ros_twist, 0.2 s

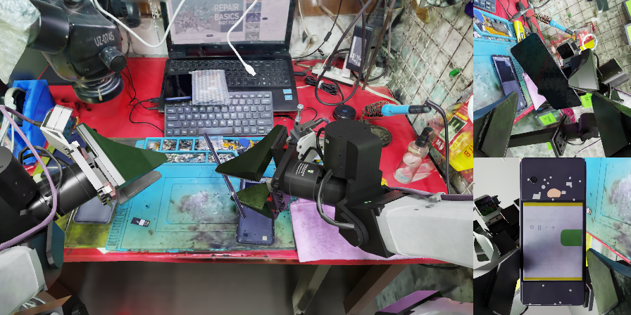R 233 5 147, 48 84 -25, -2 -27 -96, 75. L 233 129 187, 68 -74 0, -35 -32 88, 86. Camera -80 2 558, 67 -1 -75, -1 -100 0

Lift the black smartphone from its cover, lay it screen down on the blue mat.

right_twist: {linear: {x: 0.011, y: 0.023, z: -0.043}, angular: {x: -0.57, y: -0.13, z: -0.21}}
right_gripper: {position: 0.034}
left_twist: {linear: {x: -0.003, y: 0.051, z: -0.006}, angular: {x: 0.44, y: -0.37, z: 0.32}}
left_gripper: {position: 0.087}
